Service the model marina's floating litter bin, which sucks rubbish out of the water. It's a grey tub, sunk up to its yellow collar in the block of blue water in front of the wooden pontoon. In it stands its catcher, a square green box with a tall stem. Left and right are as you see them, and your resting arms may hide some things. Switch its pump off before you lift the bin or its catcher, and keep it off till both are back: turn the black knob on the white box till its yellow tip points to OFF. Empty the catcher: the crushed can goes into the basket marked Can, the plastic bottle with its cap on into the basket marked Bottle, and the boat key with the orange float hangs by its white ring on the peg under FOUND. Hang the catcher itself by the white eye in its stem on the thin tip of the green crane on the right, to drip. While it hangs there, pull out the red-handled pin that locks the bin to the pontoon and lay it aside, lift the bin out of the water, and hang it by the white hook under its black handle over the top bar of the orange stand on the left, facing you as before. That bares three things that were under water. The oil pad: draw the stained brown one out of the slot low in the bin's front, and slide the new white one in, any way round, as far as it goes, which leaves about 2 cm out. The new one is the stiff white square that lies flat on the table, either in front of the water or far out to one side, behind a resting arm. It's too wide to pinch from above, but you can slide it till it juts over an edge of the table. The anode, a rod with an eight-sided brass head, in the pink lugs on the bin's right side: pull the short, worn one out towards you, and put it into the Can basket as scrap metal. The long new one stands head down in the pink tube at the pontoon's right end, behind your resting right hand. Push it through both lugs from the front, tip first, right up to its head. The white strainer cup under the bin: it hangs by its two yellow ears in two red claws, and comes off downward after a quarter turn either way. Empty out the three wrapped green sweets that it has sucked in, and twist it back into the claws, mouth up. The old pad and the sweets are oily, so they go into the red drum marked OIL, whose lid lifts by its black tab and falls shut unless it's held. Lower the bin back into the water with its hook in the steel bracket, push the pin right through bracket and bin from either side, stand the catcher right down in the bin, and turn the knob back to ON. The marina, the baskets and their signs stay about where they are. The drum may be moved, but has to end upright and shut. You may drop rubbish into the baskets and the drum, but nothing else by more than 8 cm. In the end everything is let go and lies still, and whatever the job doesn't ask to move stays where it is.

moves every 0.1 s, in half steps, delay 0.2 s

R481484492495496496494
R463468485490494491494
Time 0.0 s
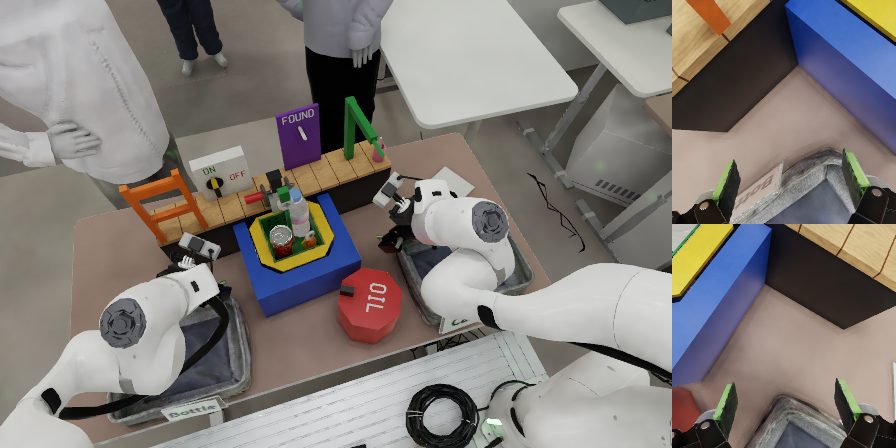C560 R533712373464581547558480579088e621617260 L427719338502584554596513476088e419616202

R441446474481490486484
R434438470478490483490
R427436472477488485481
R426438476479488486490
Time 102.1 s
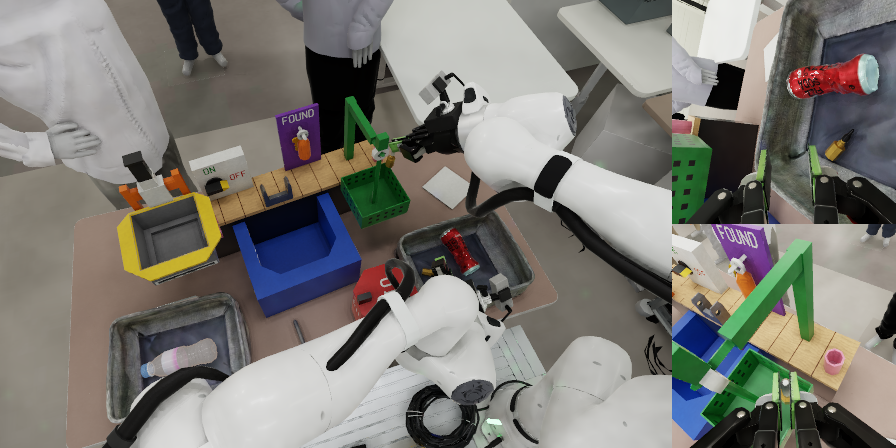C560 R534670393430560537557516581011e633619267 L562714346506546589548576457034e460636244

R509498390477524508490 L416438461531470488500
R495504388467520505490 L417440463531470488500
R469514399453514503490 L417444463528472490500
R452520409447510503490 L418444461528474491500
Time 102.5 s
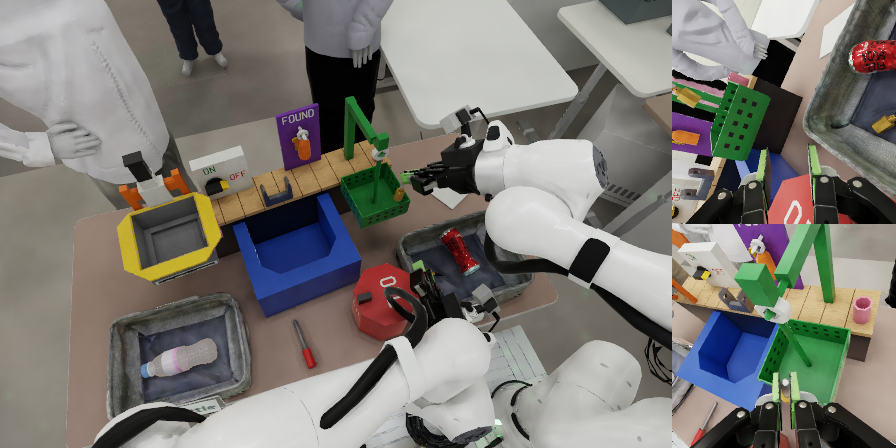C560 R536670369432563538567533566011e641623249 L544701338488527596562577486034e455628234

R430530425441502501490 L412452459523476492500
R417534436437498500490 L408458458521478492500
R409534446435494502490 L407468456515484492500
R409532448435494502490 L405474455512488495500
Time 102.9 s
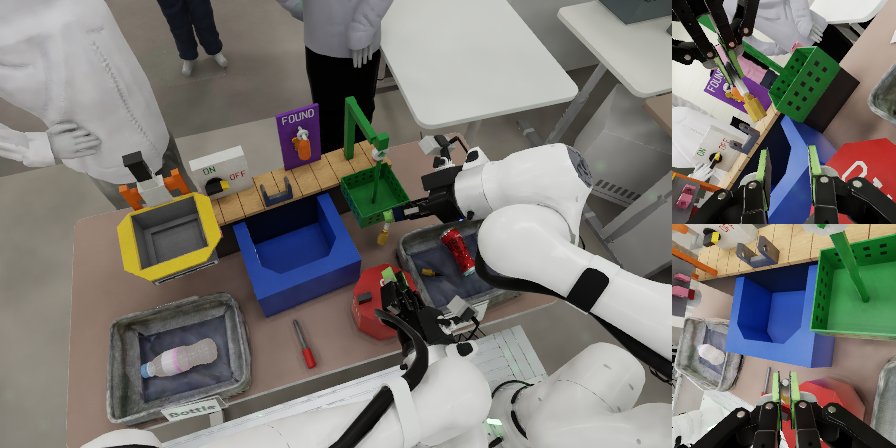C560 R523676351433573510569558543011e637623249 L526691330471511595567574512034e449623226

R434520462451496502490 L429484466507494498500
R457512477470496502490 L453490476507496498500
R483500489487500502490 L484498491
R493498494 L497498497
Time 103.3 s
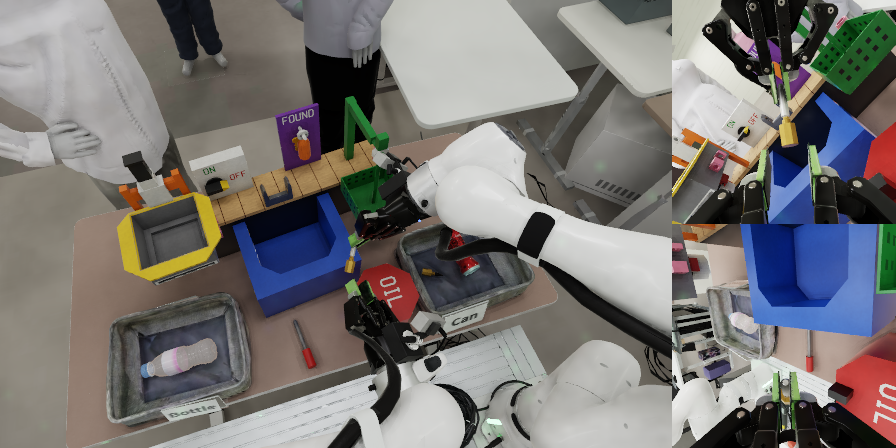C560 R509682343432572482568570522011e628618261 L510687323466506594568571520034e441619220

L504498499
hold
hold
hold
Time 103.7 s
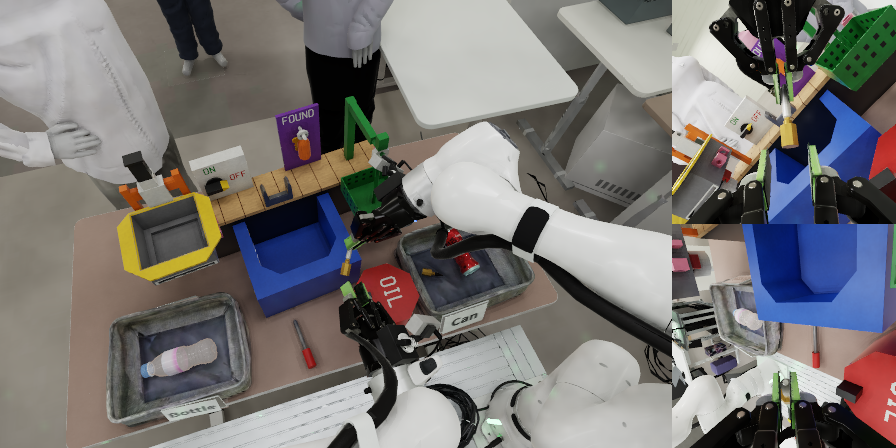C560 R508682342432571481568570521011e627618262 L510687322466505594568571521034e440619219

L496500513
L493500525
L491502531
L495502524
L497502516
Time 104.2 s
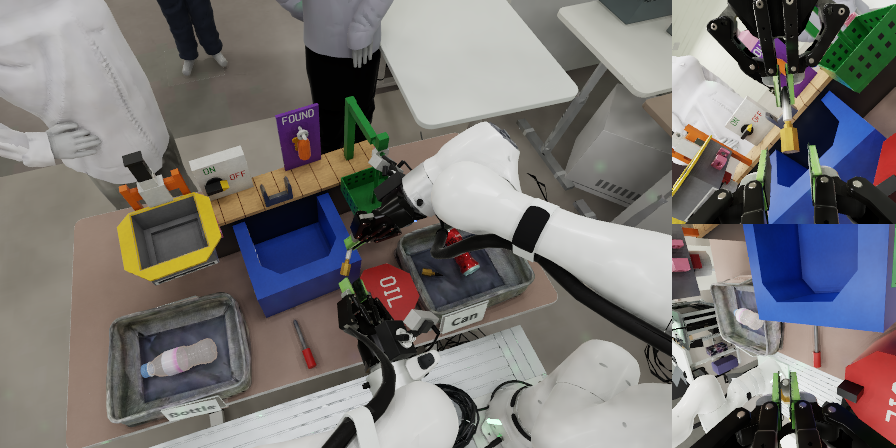C560 R508682342432571481568571521011e627618262 L508687326465505594568571521034e440619220

L498500514
L497502516
L497502516
L499500512
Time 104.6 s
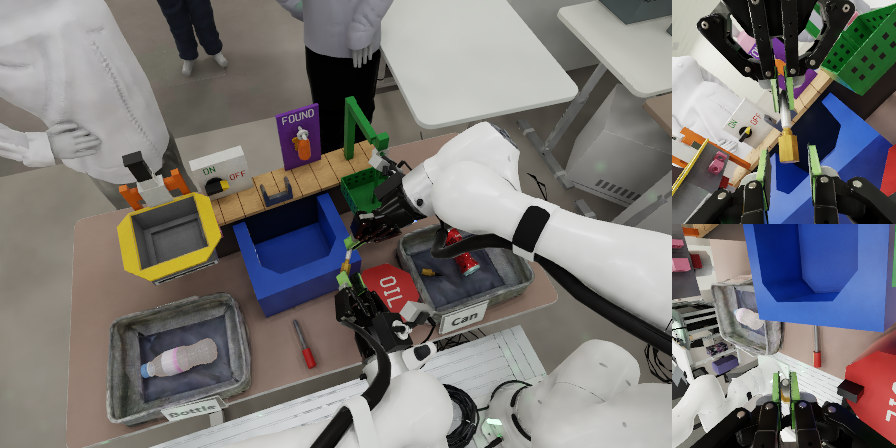C560 R508682342432571481568571520011e627618262 L507687329465505594568571521034e440619221

L499500510
L500500506500500500466
L501500502500500500466
L501500502500500500470
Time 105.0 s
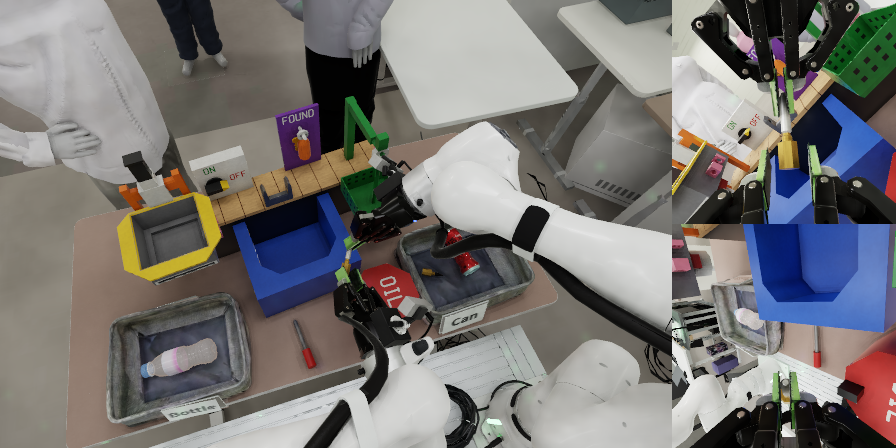C560 R508682342432571481568571521011e627618262 L507687330465505594568571521031e440619221

L499500502500500500480
L502500501500500500482
L502500501500500500482
R500500500500500500520 L502500501500500500482
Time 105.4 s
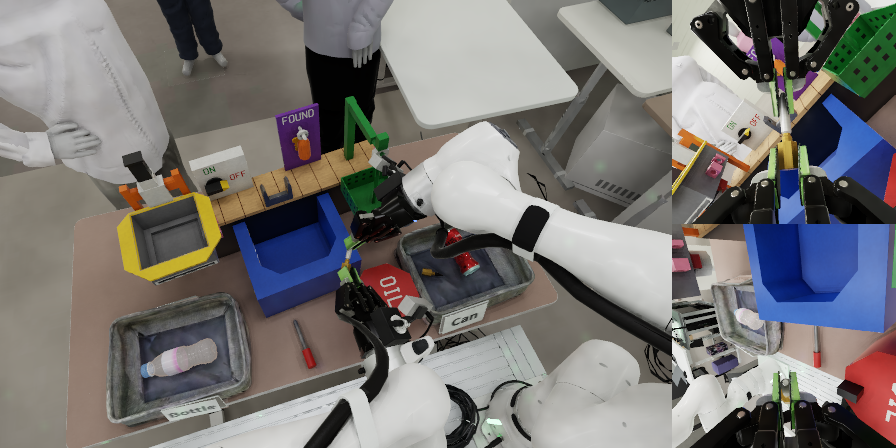C560 R508682342432571481568571521010e627618263 L507687330465505594568571521018e441619222

R500498500500500500520
R500500500500500500520
R502502501500500500510
R515488505
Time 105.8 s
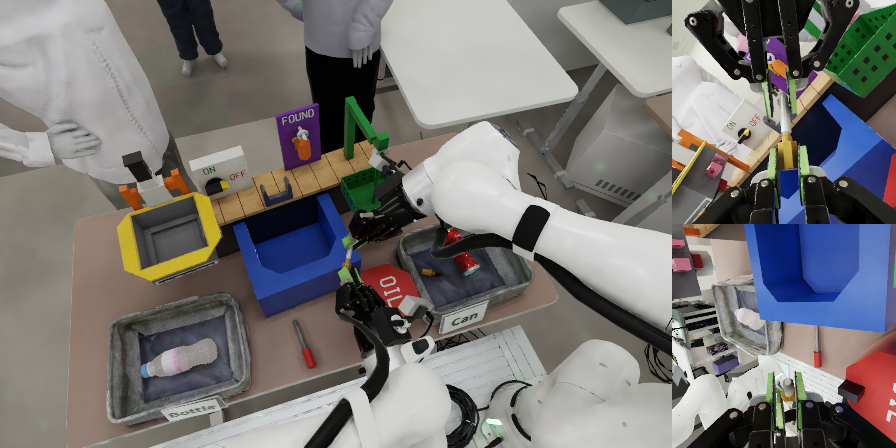C560 R508682342432570480567571521029e628618262 L507687331465505594568571521018e441620222

R531472509
R560476524497512489500 L476496495495492509490
R579492536496526478500 L456494493492482519490
R586524548496540465505 L433492488486470527490
